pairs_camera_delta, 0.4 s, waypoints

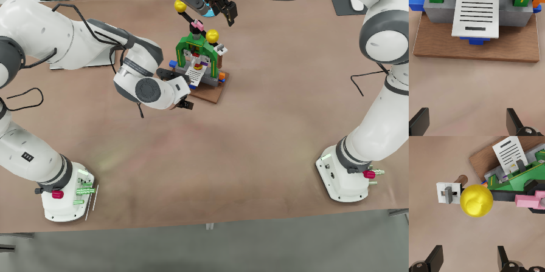R 64 -389 904, 30 28 91, -64 -66 41, 67. L -106 -134 1107, 16 -3 99, 95 29 -14, 87. Camera 1057, -1 -41 -91

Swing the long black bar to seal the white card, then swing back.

R: position x=-35 y=-18 z=+4 rotation rx=-10.7 ry=-15.4 rz=-27.1 grip=-1 | L: position x=+0 y=+0 z=+0 rotation rx=+0.0 ry=+0.0 rz=+0.0 grip=+1
